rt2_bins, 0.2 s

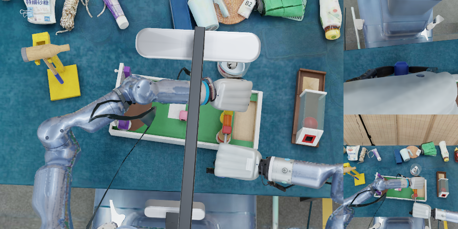R 210 -116 134, -16 20 -97, 8 98 19, 25, tips -6 97 114, -23 116 144, -25 79 89, -39 79 74, -58 82 68. L 414 -130 133, 17 -1 -99, -8 -100 -1, 20, tips 3 98 118, 24 115 143, 24 77 86, 39 75 74, 56 75 66. Camera 32 7 1244, 28 2 -96, 6 -100 0

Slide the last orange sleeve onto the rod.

0 129 127 128 128 128 128 255 128 128 128 128 128 128 128 128 128 128 128 128 128 128 128 128 128 128 128 128 128 255 128 128 128 128 128 128 128 128 128 128 128 128 128 128 128
